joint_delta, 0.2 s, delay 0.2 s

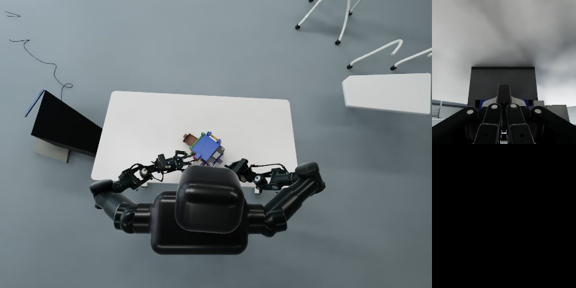R joints 56 -41 -26 108 -113 -8 -23, 276 -113 68, 42 57 -71, -80 60 0, 3. L joints -23 30 -18 -73 131 32 -27, 311 72 117, 38 -89 -25, -92 -39 0, 29. Camera 10 -45 1283, 31 0 -95, 2 -100 1

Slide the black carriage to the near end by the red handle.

L500498500498501503497499
